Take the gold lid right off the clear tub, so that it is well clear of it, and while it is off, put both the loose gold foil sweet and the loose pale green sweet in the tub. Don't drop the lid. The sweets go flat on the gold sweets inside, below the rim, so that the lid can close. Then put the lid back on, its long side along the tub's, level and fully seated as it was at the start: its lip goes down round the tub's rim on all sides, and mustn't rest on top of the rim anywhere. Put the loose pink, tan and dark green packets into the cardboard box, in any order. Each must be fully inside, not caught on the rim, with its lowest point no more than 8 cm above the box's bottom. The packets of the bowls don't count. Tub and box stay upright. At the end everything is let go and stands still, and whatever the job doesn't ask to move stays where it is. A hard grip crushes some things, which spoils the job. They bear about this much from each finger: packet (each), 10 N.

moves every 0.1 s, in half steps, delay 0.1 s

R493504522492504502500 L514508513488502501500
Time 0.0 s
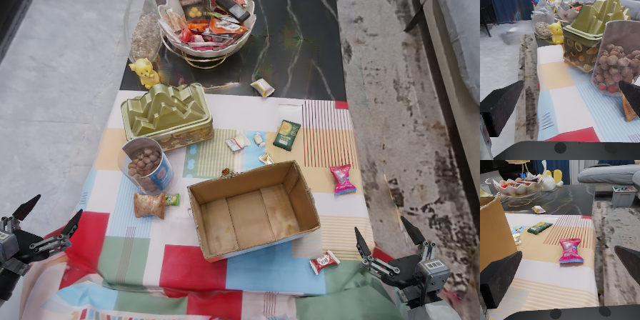C567 R570647276479524595598502521102e575659122 L406648287529525592596498471102e386660134

R485510545484508502500 L525518525476502502500
R462506586474512503495e669430603 L557518535462502504500e310364588
R450512612464516503495 L579530533446500508500
R443530632449522501495e721342763 L609544513430496516500e282216726
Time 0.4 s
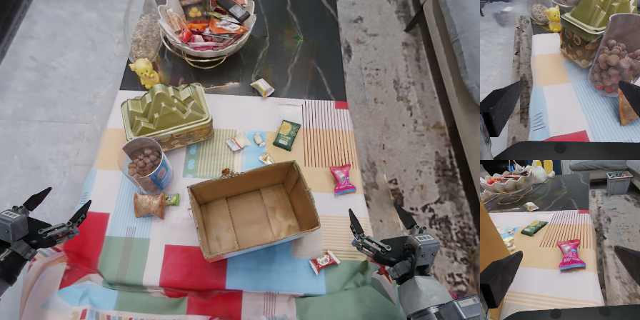C567 R568647287485534593599508513100e589656135 L411649293529539587596492472102e369649145

R443540649436530500495e652370839 L627550496419490523500e341130805
R452538657426536494495e569390885 L640552466419482531500e434062843
R457538668415544491495e503376910 L648560441417474538500e541040865
R446540673410548486495e439378921 L620568421430470541500e602108816
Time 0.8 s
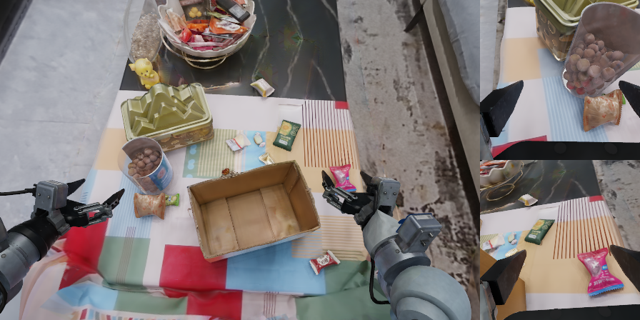C567 R556651307489552585598519501094e609645172 L430650296528562573596486476102e346608177

R430538677404550481495e410306918 L586564416445466543500e641196757
R405538661409548474495e385262887 L547548432466476536500e619316665
R396536642415548468495e356238847 L523524461487494520500e564430572
R421524609433544464495e356258773 L506508490
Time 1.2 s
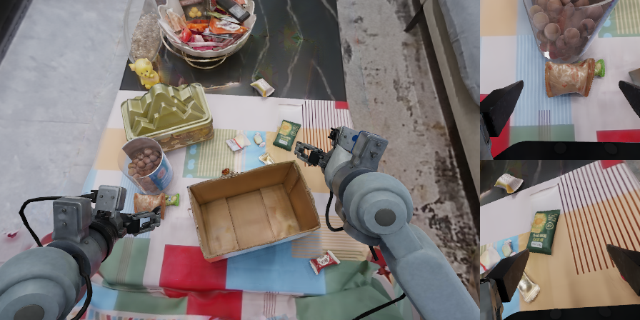C567 R546661324493574567595525482088e604640208 L443657287505583556600498493102e359564214

R455508582453542463495e365298698
R499486554477530469495e410366608
R520480530496512485495
R522500505499504496495
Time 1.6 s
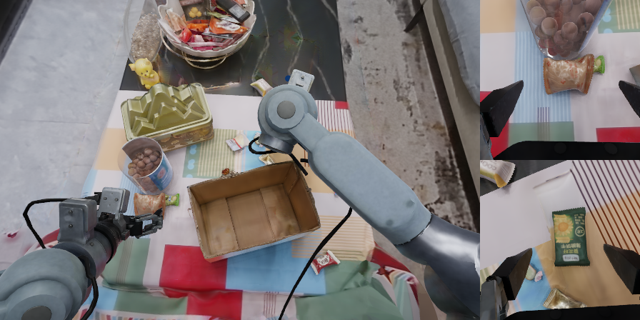C567 R530665338516590541591502460082e583609244 L444658286504583555600500493102e361563216

R504502499500500500495
R500500500500500500495
R500500500500500500495
R500500500500500500495
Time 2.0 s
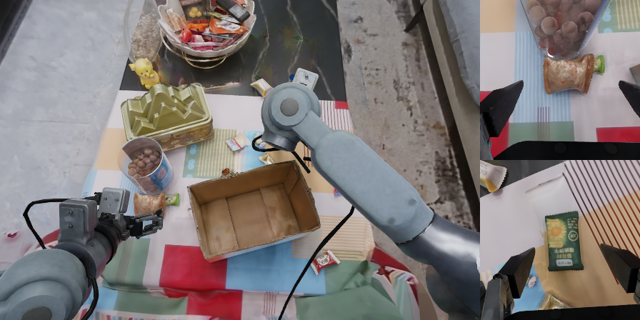C567 R533666339518590540591500458076e583609244 L444658285504583555600500493102e361563216

R500500500500500500495
R500500500500500500495
hold
hold
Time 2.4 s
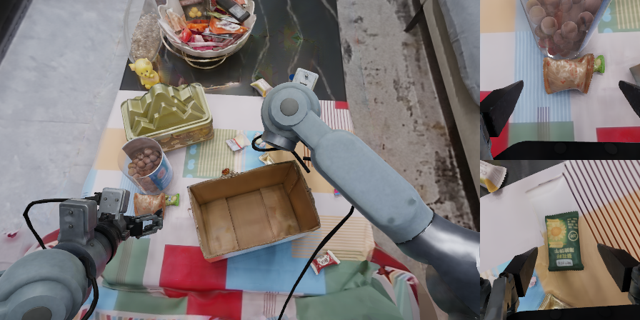C567 R533666339518590540591500458070e583609244 L444658285504583555600500493102e361563216

hold
hold
R500520506502496499500 L499518504
R499542513502492499500 L501536510
R503558510499492498500 L501560512496500499500
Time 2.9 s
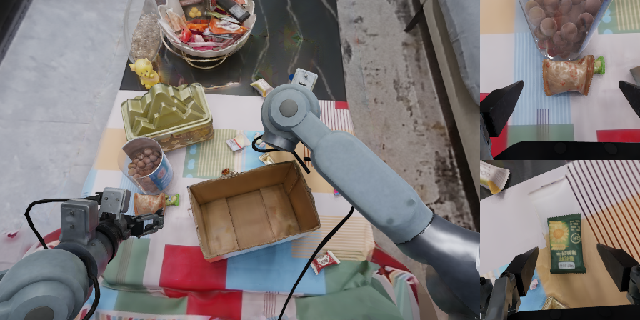C567 R533667340517589542591501460069e583609244 L444660286504583556600500492102e361563218

R504558509499494498500e504488499 L501570518
R503546505e504476501 L496560516496500501500
R512530505 L496546509
R507514504 L499532511e506518521
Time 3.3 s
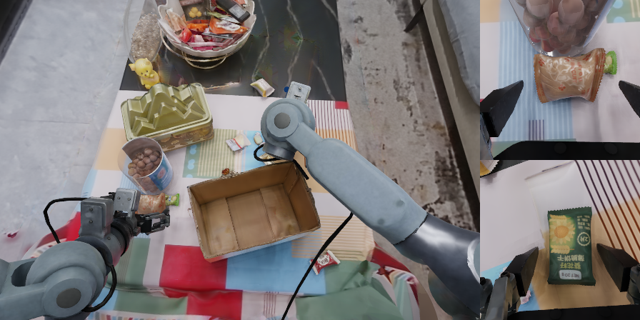C567 R533677342516589542593500463069e583608244 L445671289505584554600500492102e364566224

R502506501 L498528509e505518517
R500504500500500500495e501480502 L500516506498498501495
R500504500500500500495e501480502 L499506504498498501495
R502502499500500500495 L501500502500500500495
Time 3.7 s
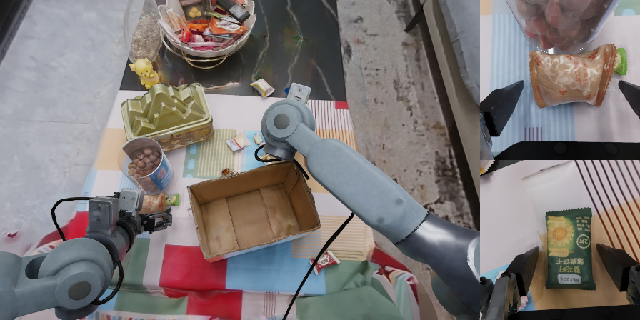C567 R533678342516589542593500463067e583607244 L445675290504584554600500492100e365568227

R502502499500502500495 L499500502500500500495
R500502500500502500495 L498500501500500500495
R500502500500500500495 L498500501500500500495
R499502498500500500495 L498500501500500500495
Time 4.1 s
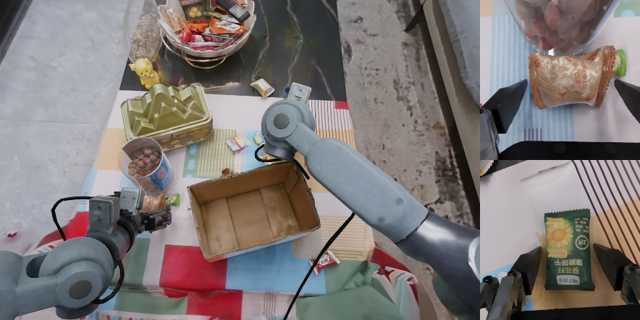C567 R534678342517589543593500463061e583606244 L445675290504584554600500492093e365568227

R499502498500500500495 L500500500500500500495
R499502498500500500495 L501498502500500500495
R498504499500500500495 L501498502500500500495
R498504499500500500495 L501500502500500500495
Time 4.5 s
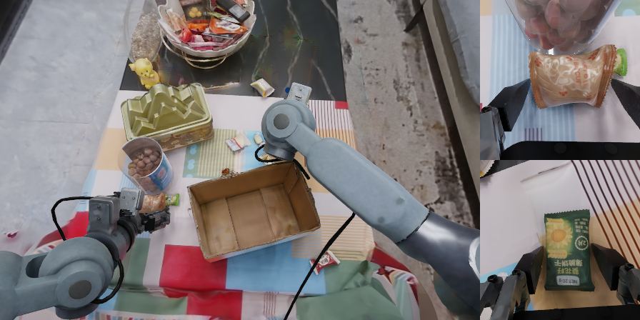C567 R534678342517589543593500463057e583606244 L445676290504584554600500492088e365568227

R498504499500500500495 L500500500500500500495
R498504499498500501495 L500500500500500500495
R497504497498498501495 L500500500500500500495
R497504497498498501495 L500500500500500500495
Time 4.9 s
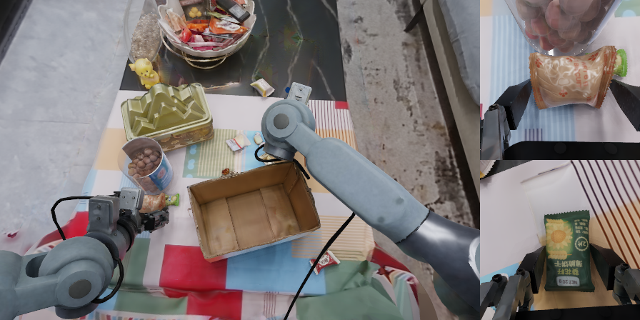C567 R534678343517589543593500462051e583606244 L445675290504584554600500492082e365568227

R497504497500500500495 L500500500500500500495
R498504499500500500495 L500500500500500500495
R497504497500500500495 L500500500500500500495
R498504499498500501509 L500500500500500500495
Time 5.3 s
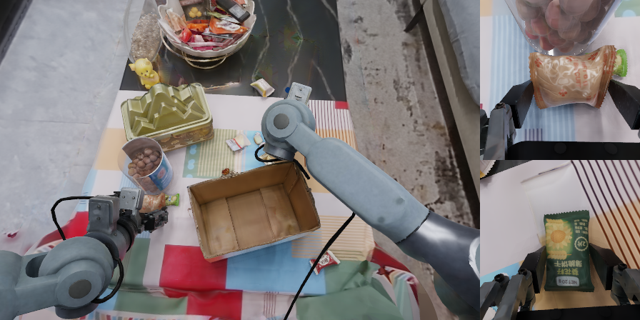C567 R534678343517589543593500462049e583606244 L445675290504584554600500492077e365568227

R498504499 L500500500500500500495
R499504498 L500500500500500500495
R499504496 L500500500500500500495
R499504496 L500500500500500500495
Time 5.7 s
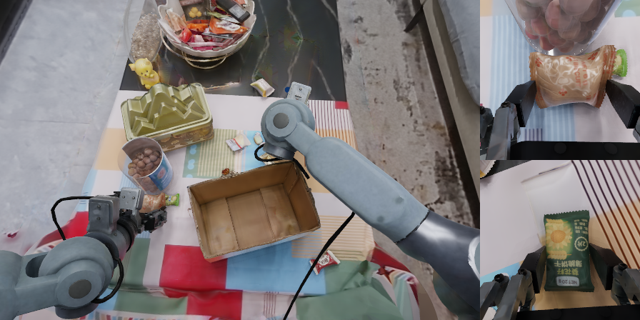C567 R534678343517589543593500462049e583605244 L445675290504584554600500492071e365568227

R499504498 L500500500500500500495
R499504498 L500500500500500500495
R499504498 L500500500500500500509
R499504498
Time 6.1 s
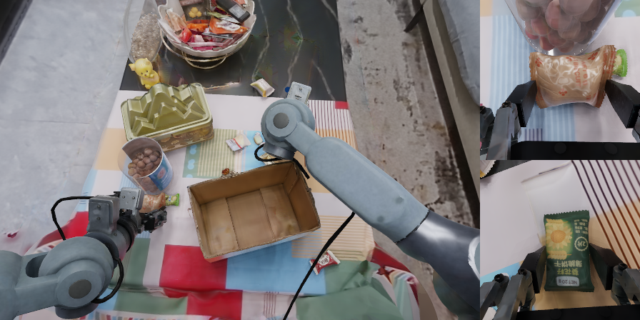C567 R534678343517589543593500462049e583605244 L445675290504584554600500492070e365568227

R499504498
R499504498
R499504498
R499504498
R499504498
R499504498
R499504498
R499504498
R499504498
R499504498
R499504498
R499480496
R497456495
R494424500506488500500
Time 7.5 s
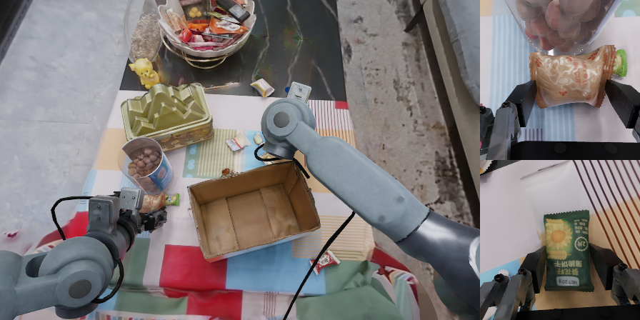C567 R533677341517590541593500462049e584604244 L445675290504584554600500492071e365568227

R491400506511478501500
R487398505517460502500e551446464
R477400506521444503500e562448451
R482404494521440501500
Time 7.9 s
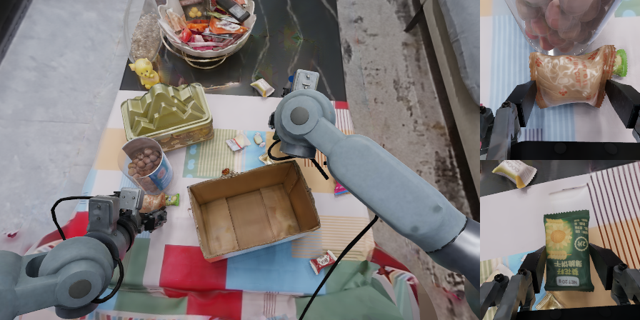C567 R530661341505587550599503484049e590596239 L445675290504584554600500492071e365568227

R478406487518440499500
R474406470516444498500
R485402456516448492500
R485408436514452490500
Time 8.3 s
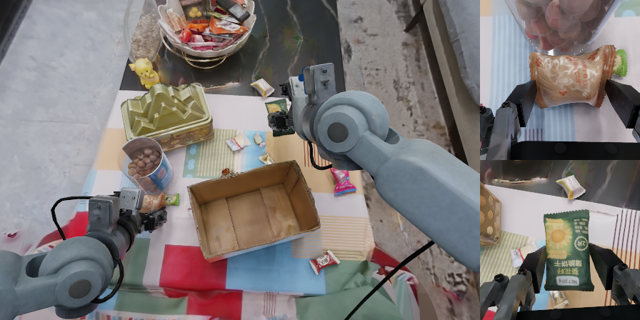C567 R523645336480581556596505528049e599577227 L445675290504584554600500492071e365568227

R481412418512454489500
R477422405507456486500e479370410
R477430396502456483500e464374410
R488444398497456480500
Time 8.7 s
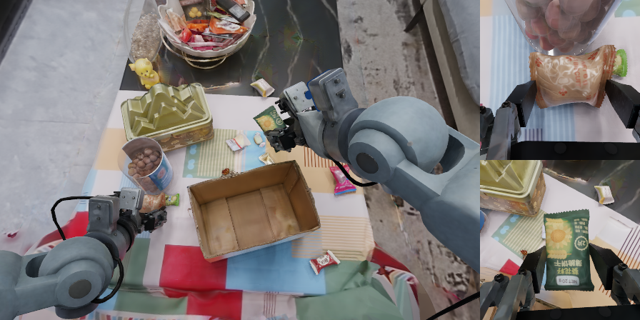C567 R517631318467580549581498558049e597551211 L445675290504584554600500492071e365568227

R495456402493456479500
R505476406486454477500e444426452
R511488408481452474500e445440473
R521506420478454473500
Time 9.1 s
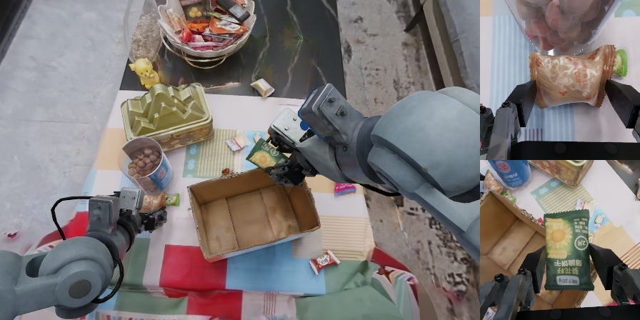C567 R515625298464588532559495580049e589536201 L445675290504584554600500492071e365568227

R517518430479456474500
R507546457485472483500
R499568480492484492500e458486528
R494592491497492495500e464496536
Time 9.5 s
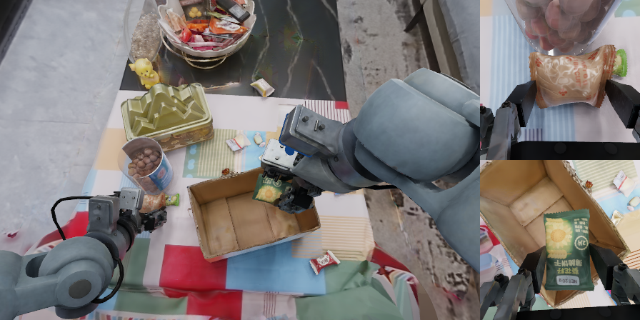C567 R517632283473596508533501594049e580531204 L445675290504584554600500492071e365568227

R493604498
R489610499
R485610498
R485600498e475522554
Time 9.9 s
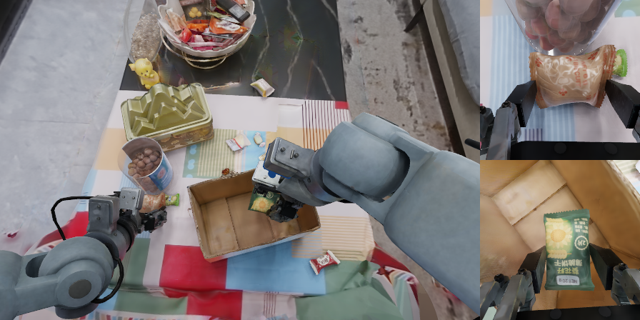C567 R516652284475597507532501595049e576533213 L445675290504584554600500492071e365568227

R485592498e470520551
R494568500
R496548499
R494520502501498502516
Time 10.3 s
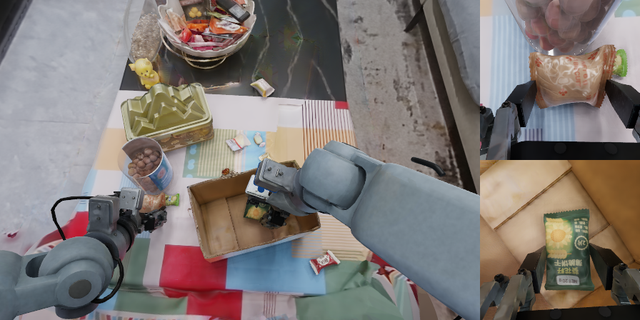C567 R514669283475597507531502595049e572537222 L445675290504584554600500492071e365568227

R497504503502498501516e488496503
R498496507502500499512e489492499
R500496506
R499494504
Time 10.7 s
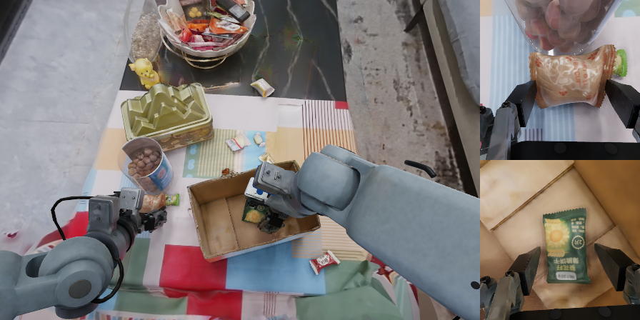C567 R513671283475597506531502595064e571538223 L445675290504584554600500492071e365568227

R497494503
R499496502
R499498502
hold
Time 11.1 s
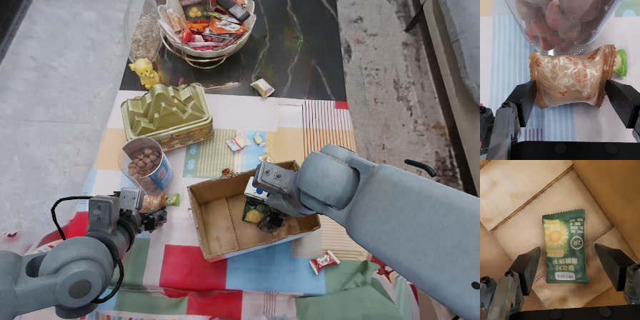C567 R513670283475597506531502595064e571537223 L445675290504584554600500492071e365568226

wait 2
R500474500 L499476496
R500450500 L500450494
R499414504 L509414485503508495500
R502390506 L515394478502516493500
R501374510 L526376466503526489500
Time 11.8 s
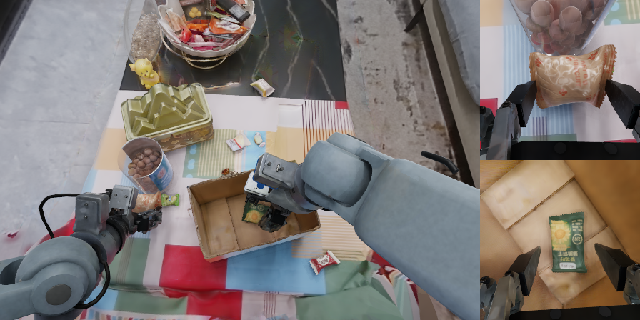C567 R513659282475597505531503595064e571533217 L445665288507585552599499489071e361567219

R501374510e477450434 L537366459506536484500
R512384513504504501500e475456436 L553376466508534482500e457536422
R525394518504510501500 L566390475510530481500
R566424532507526504500 L588412488511524481500
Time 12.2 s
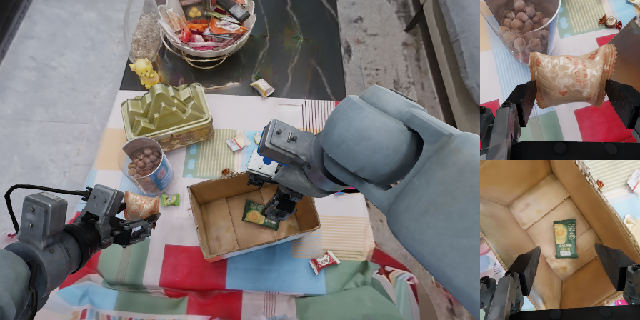C567 R514635283474596507532502595064e568525205 L454641280528582550594489466071e352570203

R596448545511540510500 L599426501513516480500
R622484547511550512500e537500451 L618448511515512480500
R626506546511554512500e531502459 L633462517515510478500
R627538535511556510500 L639480520506508484500e587420589
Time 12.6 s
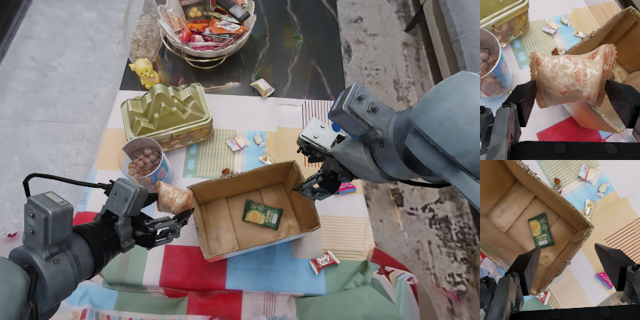C567 R532627293472593522557498582064e575524195 L476627281545571554587479455071e357563208

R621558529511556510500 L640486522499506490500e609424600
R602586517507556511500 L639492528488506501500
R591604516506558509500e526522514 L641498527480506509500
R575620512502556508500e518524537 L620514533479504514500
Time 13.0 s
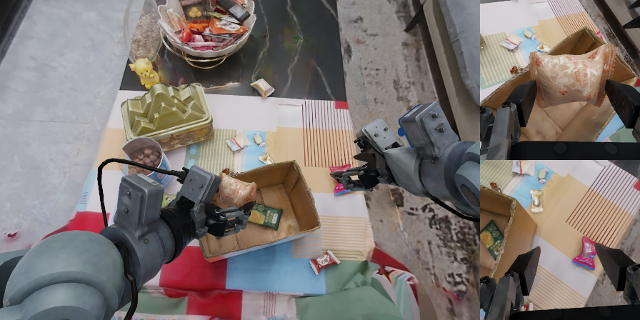C567 R553636300477589539582496557064e584528191 L500626283551570550584474452071e376550225

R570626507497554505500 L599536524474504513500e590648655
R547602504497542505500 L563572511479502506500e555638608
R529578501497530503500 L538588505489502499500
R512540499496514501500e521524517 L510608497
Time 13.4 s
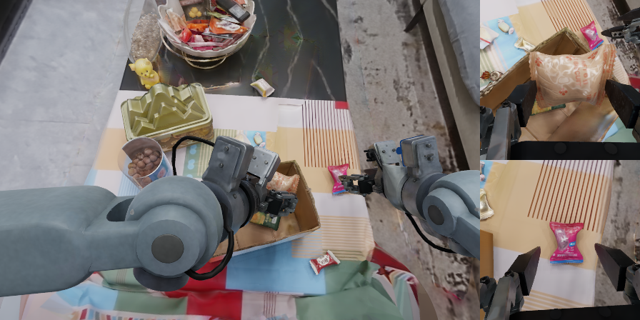C567 R567658304491588547598500520064e587534199 L519635289545581538585475453071e395569252

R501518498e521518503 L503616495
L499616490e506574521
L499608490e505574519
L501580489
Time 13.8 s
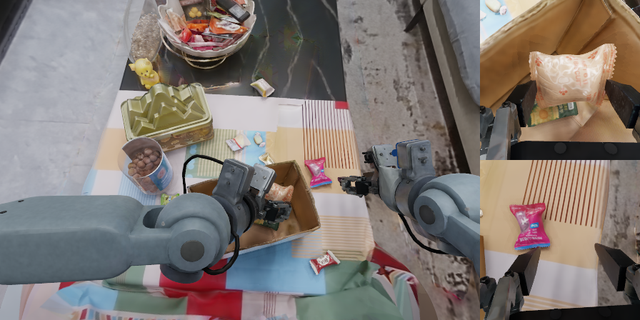C567 R567662304492588547599500517064e590537201 L520656290545581538585475453071e396581256

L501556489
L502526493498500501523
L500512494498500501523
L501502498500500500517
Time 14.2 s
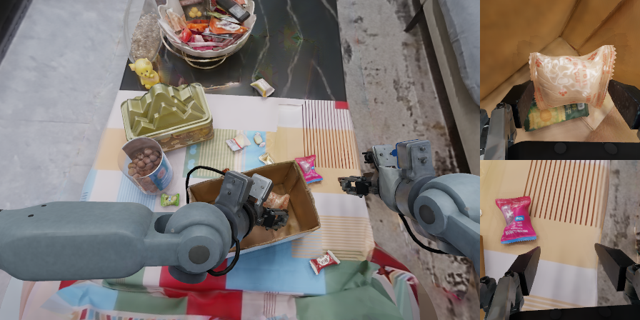C567 R567662304492588546599500517064e590537201 L520665288544582537585475454082e397587257

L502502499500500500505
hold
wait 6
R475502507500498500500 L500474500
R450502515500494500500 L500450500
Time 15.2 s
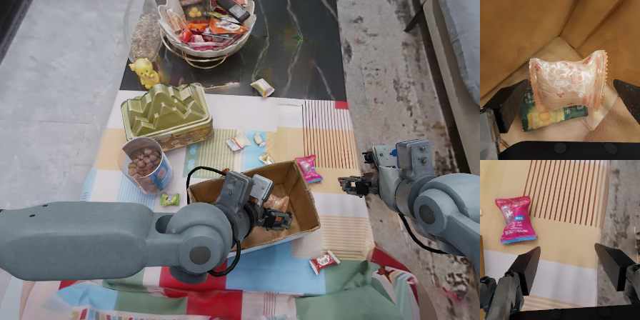C567 R567662304492588546599500517064e589537203 L520665288544582536585475454093e397586257

R410504527500488500495 L503406503
R387508535500484500495 L499384502
R410530534500486500500 L500366508e490458486
R447550526500492500500e490534558 L500368508e493464487
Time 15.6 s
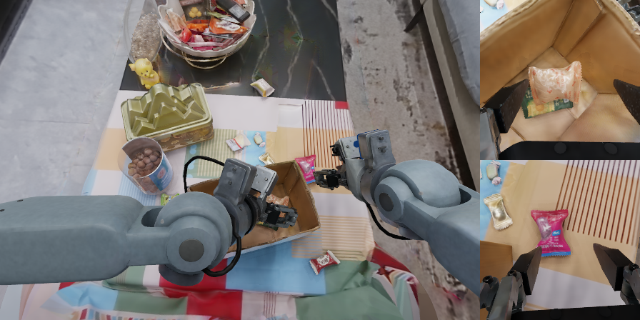C567 R550664309489588546597500524061e583537211 L520648287544583536585475454093e396579255

R480560518e504540548 L491388513511502493500
R487556514 L478406518520502489500
R495544512 L445452527529508486500
R496534507 L426480534539514482500
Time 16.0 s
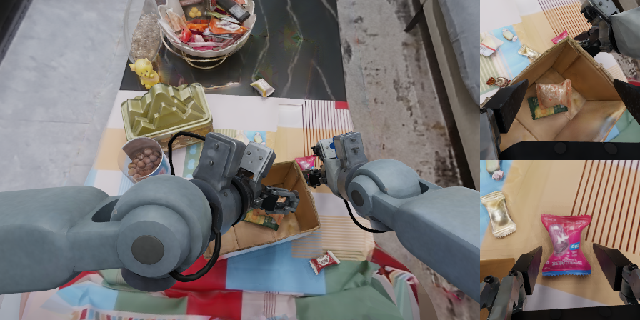C567 R546674313488588545596500526060e582543220 L516628291549576543583476450093e389576250

R497516505500500500495 L404504545532518488500
R499506502500500500495 L401508548523522494500
R499498502500500500495 L391500574515522500500
R499498502500500500495 L384496586509524504500e440502429
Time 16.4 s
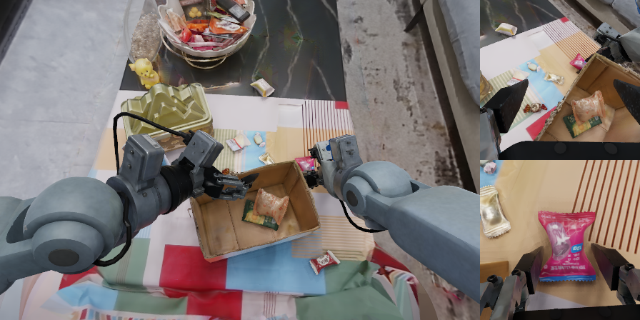C567 R545677313488589545596500526056e582545223 L499626301561561550572483432093e367586236

R498498501500500500495 L380486601508524506500e464478447
R498500501501500502495 L373484607507524511500
R498500501501500502495 L376484611504524514500
R498500501500500500495 L377484615502526516500
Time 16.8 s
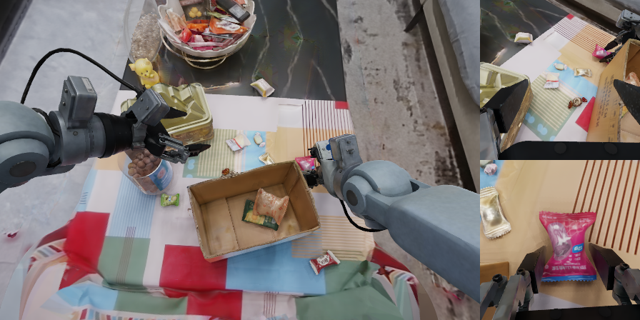C567 R545677314488589545596500526051e582545223 L478624318568562539555492417093e361583228

R500500500500500500495 L385482614501528518500
R500500500500500500495 L389482613501528520500e580426562
R500500500500500500495 L409484594501520518500e580434556
R500500500500500500495 L424488573501510518500
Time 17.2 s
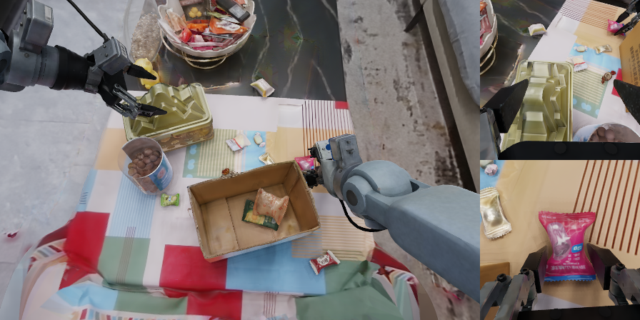C567 R545677314488589545596500526046e582545223 L459622337567571523535498406093e371574237

R500500500500500500495 L459492542500504508500
R500500500500500500495 L484494519
R500500500500500500509 L495502503
hold
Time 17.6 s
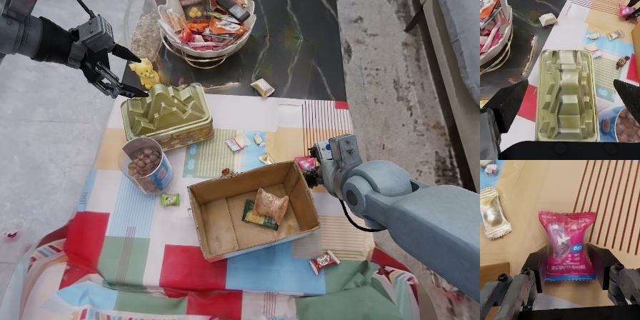C567 R545677314488589545596500526046e582545223 L451621344563574521532500405093e379570242

hold
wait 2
R501478498
R501454496
R508420492500492500500
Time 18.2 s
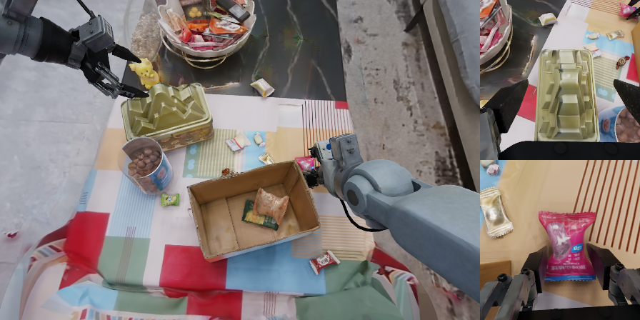C567 R545675313488589544596500526046e582544221 L451621344563574521532500405093e379570242

R515400486499484502500
R532380481497470503500e536470414
R543368476495458503500
R537372474499460502500
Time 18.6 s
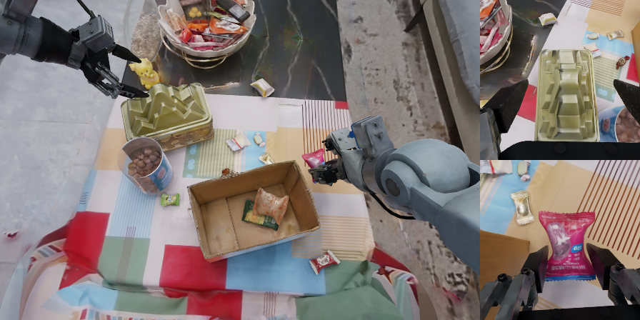C567 R548656308478590537590504544046e586538208 L451621344563574521532500405093e379570242

R520384472501462502500
R484406461502462499500e471458454
R466420457505466497500e454448456
R434444445508466492500
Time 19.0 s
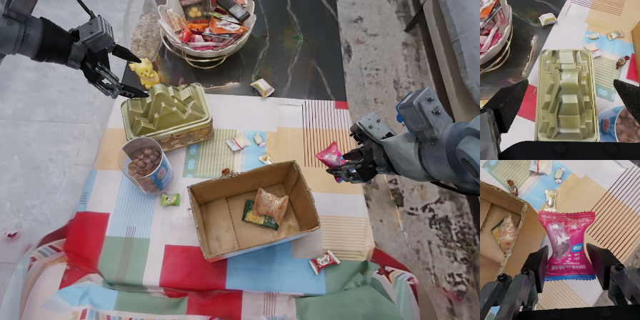C567 R549637301468590530575505565046e588533198 L451621344563574521532500405093e379570242

R412464438508470492500
R382480435506468492500e447460470
R371484440504468491500e432458486
R369494447499466490500
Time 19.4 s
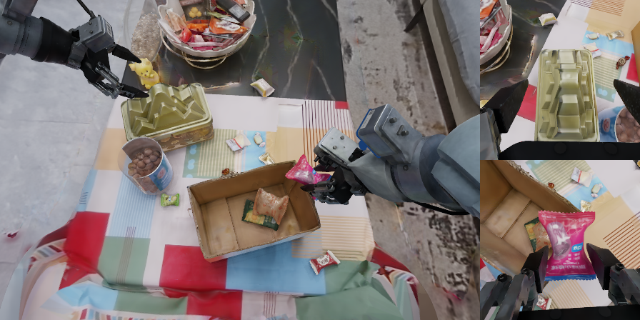C567 R529628289466590526557497582046e578524190 L451621344563574521532500405093e379570242

R366496454496466493500
R371510463492468494500
R379520471490470494500
R415548485491480496500
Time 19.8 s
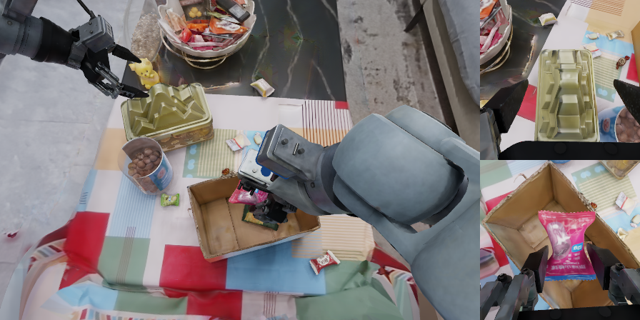C567 R504629280467593515537498593046e565520196 L451621344563574521532500405093e379570242

R447568495496488499500
R477592498
R484604494e516540570
R490614492e526550578
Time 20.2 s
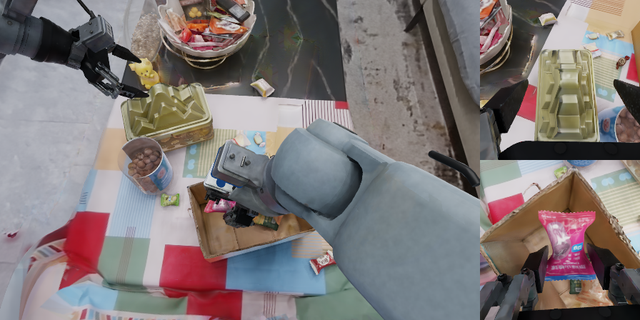C567 R494642280467594511530499596046e559523208 L451621344563574521532500405093e379570242

R488612493
R488602493
R492594494e515556566
R497572495e524552552
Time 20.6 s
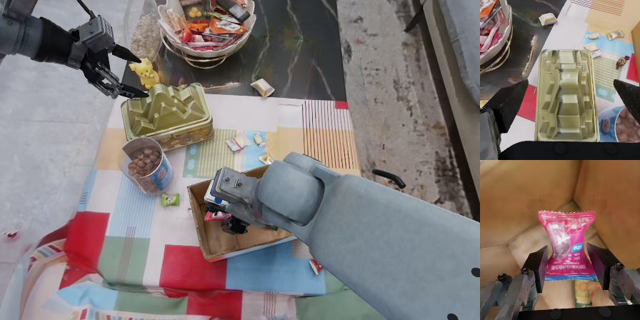C567 R492663280466594511529499596046e562532221 L451621344563574521532500405093e379570242

R494552493
R495524497498498501516
R498508499500500500516
R499500502500500500512
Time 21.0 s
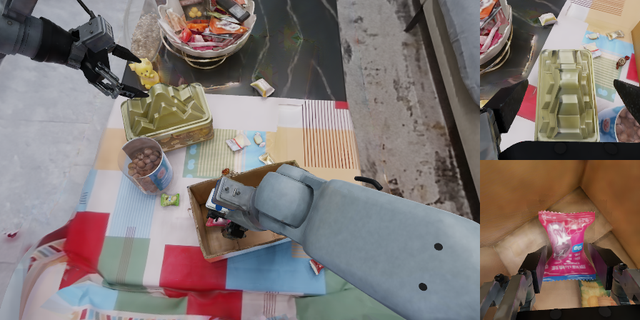C567 R492672279466594509529501596049e564538228 L451621344563574521532500405093e379570242

hold
hold
hold
hold
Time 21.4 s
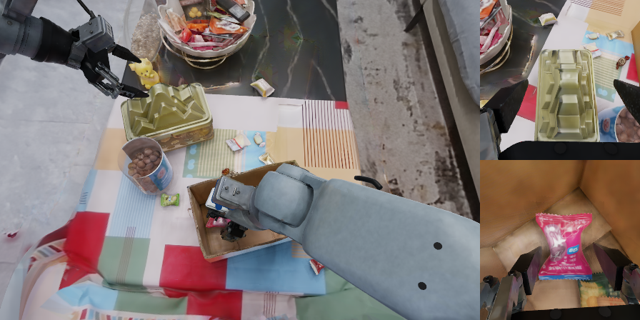C567 R491672279466594509529501596061e564538228 L451621344563574521532500405093e379570242

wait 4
R500474500 L504522501
R500450500 L509546502
R499410504 L513572501
R499386504 L516582500
